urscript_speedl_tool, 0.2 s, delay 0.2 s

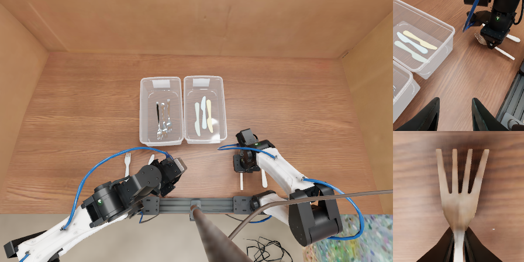R 232 870 127, -1 100 -9, 100 1 0, 11. L -30 668 94, 65 62 44, 57 0 -82, 32. Camera 899, 4 95 32, 100 -4 0

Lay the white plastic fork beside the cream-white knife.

speedl(in_tool([0.000, 0.000, -0.002, 0.00, 0.00, 0.00]), a=5) # right
rq_move(255) # right
speedl(in_tool([0.000, 0.000, 0.000, 0.00, 0.00, 0.00]), a=5) # left
rq_move(167) # left
